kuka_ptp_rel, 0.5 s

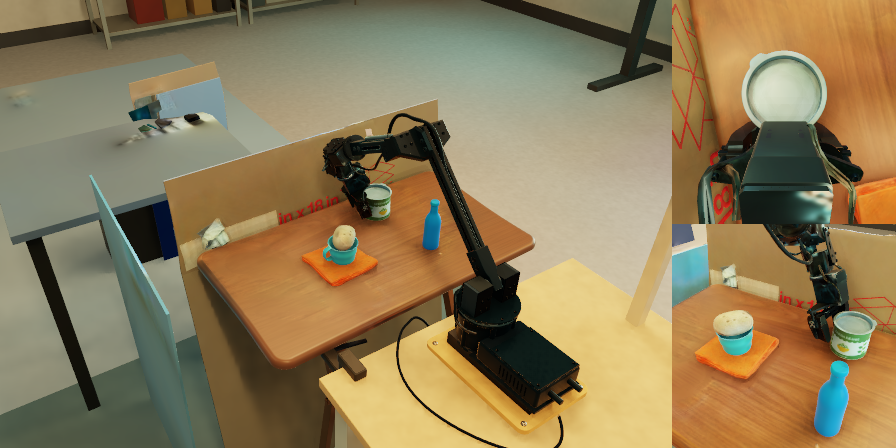R joints 1 42 -17 -22 72 110, 416 -47 25, -8 -36 -93, -98 19 1, 46. Camera -459 573 735, 69 -44 -58, -54 -84 0

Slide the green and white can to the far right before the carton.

PTP_REL {A1 -8.31, A2 -2.90, A3 5.29, A4 -1.59, A5 -7.10, A6 -11.43}
GRIP(45.3)
